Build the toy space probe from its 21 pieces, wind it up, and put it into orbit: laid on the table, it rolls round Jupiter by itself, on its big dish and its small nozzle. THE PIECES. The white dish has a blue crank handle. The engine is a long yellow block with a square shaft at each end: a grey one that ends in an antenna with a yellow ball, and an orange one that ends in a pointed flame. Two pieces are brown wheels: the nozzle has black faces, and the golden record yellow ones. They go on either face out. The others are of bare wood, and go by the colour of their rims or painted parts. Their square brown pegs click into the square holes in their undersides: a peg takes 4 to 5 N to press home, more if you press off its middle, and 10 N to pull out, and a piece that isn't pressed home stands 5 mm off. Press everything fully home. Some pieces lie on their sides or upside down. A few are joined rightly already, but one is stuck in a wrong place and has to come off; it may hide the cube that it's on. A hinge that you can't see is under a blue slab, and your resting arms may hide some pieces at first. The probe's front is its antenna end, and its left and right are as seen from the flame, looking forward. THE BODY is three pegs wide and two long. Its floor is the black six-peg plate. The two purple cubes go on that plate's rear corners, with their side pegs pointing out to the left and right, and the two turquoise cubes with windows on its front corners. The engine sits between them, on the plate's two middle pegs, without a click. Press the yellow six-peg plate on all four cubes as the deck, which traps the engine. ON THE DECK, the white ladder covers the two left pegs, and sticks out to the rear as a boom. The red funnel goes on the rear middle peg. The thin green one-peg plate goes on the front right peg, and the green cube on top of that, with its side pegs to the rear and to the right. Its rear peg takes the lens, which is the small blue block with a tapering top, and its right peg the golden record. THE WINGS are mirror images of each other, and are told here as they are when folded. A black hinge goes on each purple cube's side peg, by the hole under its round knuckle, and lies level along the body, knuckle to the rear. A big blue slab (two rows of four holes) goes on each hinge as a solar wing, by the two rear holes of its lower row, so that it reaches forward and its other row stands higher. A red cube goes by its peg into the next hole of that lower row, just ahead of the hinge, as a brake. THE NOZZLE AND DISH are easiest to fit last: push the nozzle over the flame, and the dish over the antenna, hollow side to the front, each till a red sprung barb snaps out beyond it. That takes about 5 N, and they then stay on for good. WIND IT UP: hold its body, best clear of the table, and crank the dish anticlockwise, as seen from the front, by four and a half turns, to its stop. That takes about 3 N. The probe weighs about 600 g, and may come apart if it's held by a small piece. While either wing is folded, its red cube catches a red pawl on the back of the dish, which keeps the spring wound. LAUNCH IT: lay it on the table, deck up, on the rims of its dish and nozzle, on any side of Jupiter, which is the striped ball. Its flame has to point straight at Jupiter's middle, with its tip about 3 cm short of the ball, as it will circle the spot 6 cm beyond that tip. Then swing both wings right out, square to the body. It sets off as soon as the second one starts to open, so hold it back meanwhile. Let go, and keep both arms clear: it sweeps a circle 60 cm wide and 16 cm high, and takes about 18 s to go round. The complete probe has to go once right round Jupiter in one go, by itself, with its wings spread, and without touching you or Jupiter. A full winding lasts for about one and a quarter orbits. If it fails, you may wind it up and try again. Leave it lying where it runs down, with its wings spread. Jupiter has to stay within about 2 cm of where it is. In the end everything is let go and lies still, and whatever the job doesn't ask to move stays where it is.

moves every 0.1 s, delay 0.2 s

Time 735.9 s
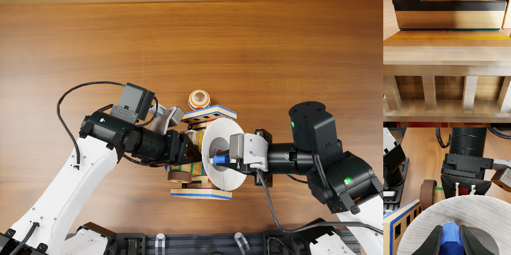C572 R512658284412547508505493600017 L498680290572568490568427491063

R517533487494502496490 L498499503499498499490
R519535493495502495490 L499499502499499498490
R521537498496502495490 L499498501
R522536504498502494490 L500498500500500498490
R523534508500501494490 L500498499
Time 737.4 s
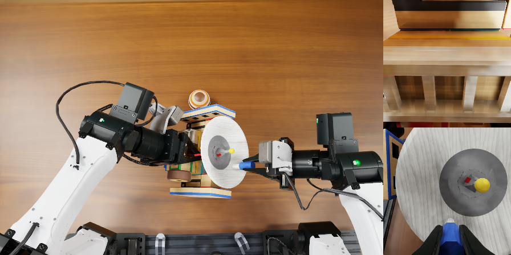C572 R526673287412547506505496600017 L497681291571570492569428491063

R503505511500500498490 L499503497
R503504511 L500503497498501499490
R503504509 L500503497
R502503506 L500503497
R502503504 L500503497
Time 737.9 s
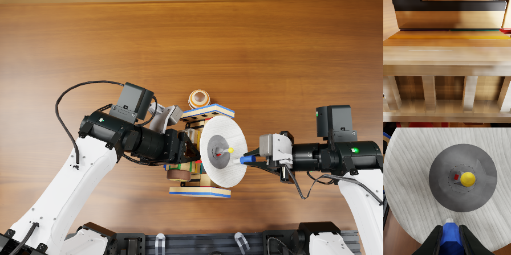C572 R527674290412548506505497600017 L497681291571570492570429492063

R502503504 L500503497
R502503504 L500503497
R501503504 L500503497
R501503503 L500503497
R501503502 L500503497
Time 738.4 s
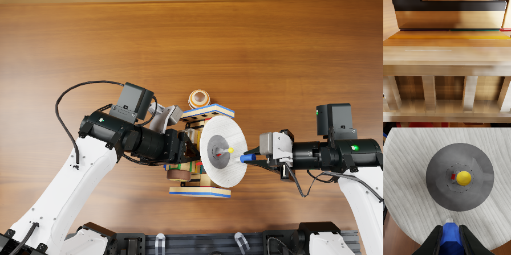C572 R527674291412548506504497600017 L497681291571570492569429492063

R501503502 L500503498
R501503501 L501503498
R501503501 L501503498
R501503500 L500502498
R501502500 L500502498
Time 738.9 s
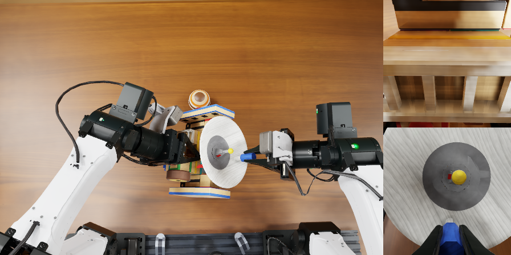C572 R527674291413548506505496600017 L497681291571570491569428491063

R501502500 L500502498
R501502500 L500502498
R500502500
hold
hold
hold
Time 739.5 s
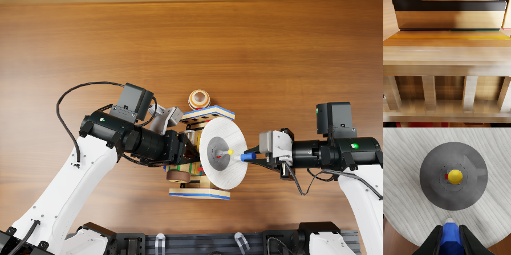C572 R527674292413549506505496600017 L497681291572569490569428492063

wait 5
R501500506 L501499499500501500490
R501499514501499500490 L502499497500502499490
R499495521 L502500495
R497490524503499501490 L502500494500503499490
R493485522504499502490 L502501495501503500490
